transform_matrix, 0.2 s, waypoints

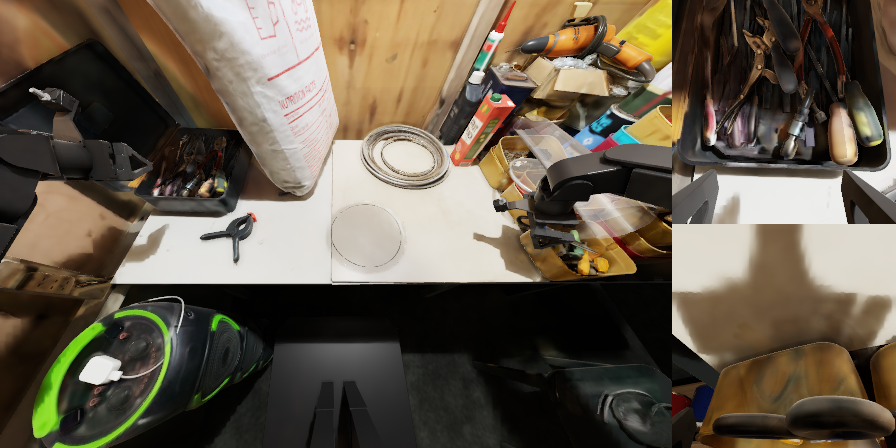R 446 -514 88, -20 -35 -92, 92 -40 -5, 99. L 544 458 219, 67 0 -74, 1 -100 0, 67. Base. Camera 220 26 513, 51 -3 -86, -2 -100 2
right matrix: 0.346 0.917 -0.200 0.446 0.849 -0.397 -0.350 -0.514 -0.400 -0.048 -0.915 0.088; gripper: 0.099
left matrix: 0.744 0.005 0.668 0.544 0.003 -1.000 0.004 0.458 0.668 -0.001 -0.744 0.219; gripper: 0.067
base: 0.000 0.000 0.000

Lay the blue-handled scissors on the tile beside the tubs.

right matrix: 0.352 0.916 -0.192 0.447 0.847 -0.399 -0.350 -0.516 -0.397 -0.039 -0.917 0.087
left matrix: 0.744 0.004 0.668 0.544 0.001 -1.000 0.005 0.458 0.668 -0.003 -0.744 0.219; gripper: 0.068
